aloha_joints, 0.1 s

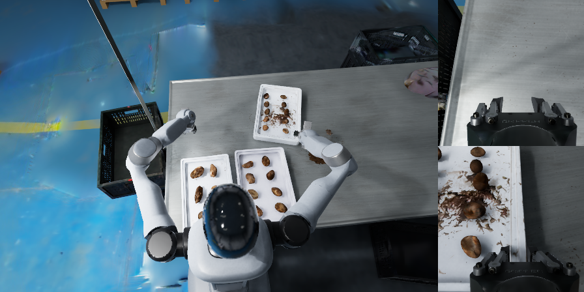R joints -154 -45 64 59 135 -8 9, 684 -546 44, 62 -19 -77, -28 -96 1, 27. L joints 154 70 -86 -54 -153 37 -39, 716 159 106, 34 3 -94, 4 -100 -2, 48. Camera -146 28 1374, 51 -3 -86, -9 -100 -2
[2.680, 1.216, -1.499, -0.945, -2.677, 0.644, -0.689, 0.47, -2.683, -0.780, 1.123, 1.022, 2.360, -0.133, 0.162, 0.26]

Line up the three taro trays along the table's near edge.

[2.680, 1.216, -1.499, -0.945, -2.677, 0.644, -0.689, 0.48, -2.687, -0.774, 1.082, 0.966, 2.390, -0.141, 0.125, 0.16]
